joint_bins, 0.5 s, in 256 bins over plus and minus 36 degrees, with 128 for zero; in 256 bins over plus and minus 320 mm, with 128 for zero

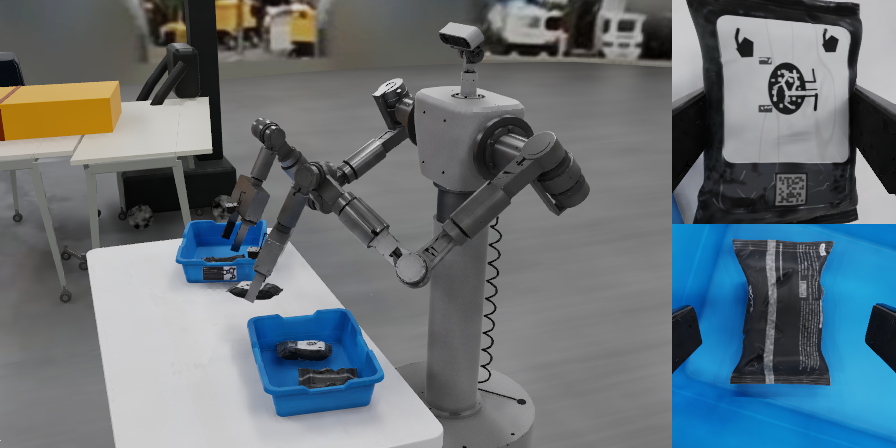R joints 153 -99 -97 -78 -4 116 10, 617 -199 90, 43 -1 -90, -2 -100 0, 94. L joints -139 -95 135 -87 -24 100 -23, 652 142 91, 36 -20 -91, -51 -86 -1, 66. Torso joints 86. Base. Camera 1123 1793 881, -36 -87 -34, -92 38 0

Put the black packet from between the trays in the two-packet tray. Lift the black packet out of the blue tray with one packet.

128 128 127 128 129 128 129 255 124 131 132 128 122 127 123 163 128 128 128 128
